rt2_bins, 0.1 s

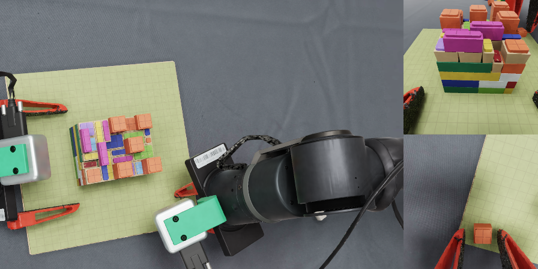R 300 -90 21, -8 19 -98, 92 38 0, 30. L 356 57 9, 10 -93 -34, -99 -11 0, 98. Camera 303 190 704, 10 -39 -91, -5 -92 39

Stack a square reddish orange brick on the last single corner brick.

0 128 129 128 128 128 128 179 128 128 128 128 128 128 0
